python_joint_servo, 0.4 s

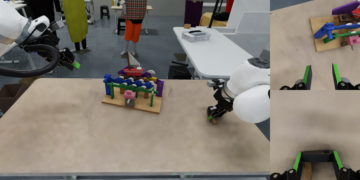R joints 39 -18 -45 -160 -34 158 13, 428 -408 17, 26 -1 -96, 23 -97 7, 56. L joints 17 -21 -21 -135 -52 128 45, 512 255 235, 32 -55 -78, -38 -82 43, 41. Camera -75 5 557, 79 -3 -61, -2 -100 2
right.servo_j([0.684, -0.320, -0.794, -2.796, -0.591, 2.766, 0.223])
right.gripper.move(0.056)
left.servo_j([0.292, -0.368, -0.371, -2.361, -0.903, 2.226, 0.785])
left.gripper.move(0.041)

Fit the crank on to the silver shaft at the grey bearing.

right.servo_j([0.662, -0.404, -0.748, -2.779, -0.596, 2.663, 0.232])
right.gripper.move(0.016)
left.gripper.move(0.040)
